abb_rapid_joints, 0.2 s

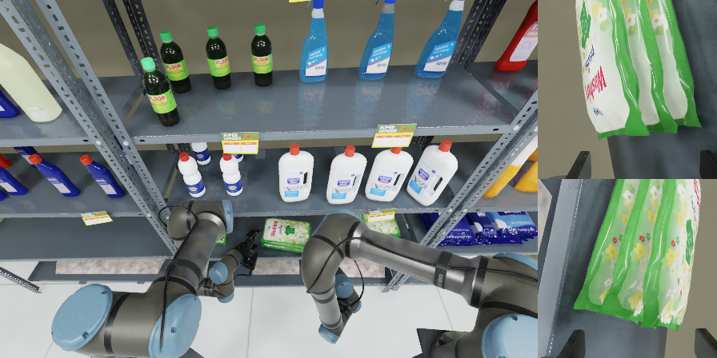R joints -33 -201 -86 72 60 -71, 511 -96 67, 80 36 -48, 44 19 88, 88. L joints -88 -204 -83 80 65 103, 537 172 64, 80 -42 -43, -38 20 -90, 88. Camera -112 -3 1227, 67 10 -74, 9 -99 -5
T_ROB_R: MoveAbsJ [-32.8,-200.7,-86.3,72.3,59.8,-71.4], vmax, fine, tool0;
T_ROB_R: g_MoveTo 87.6;
T_ROB_L: MoveAbsJ [-88.2,-204.3,-82.7,79.7,64.8,102.8], vmax, fine, tool0;
T_ROB_L: g_MoveTo 87.6;

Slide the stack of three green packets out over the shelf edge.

T_ROB_R: MoveAbsJ [-34.4,-200.9,-84.5,70.7,61.2,-72.5], vmax, fine, tool0;
T_ROB_L: MoveAbsJ [-88.6,-203.7,-81.6,76.8,64.8,103.3], vmax, fine, tool0;
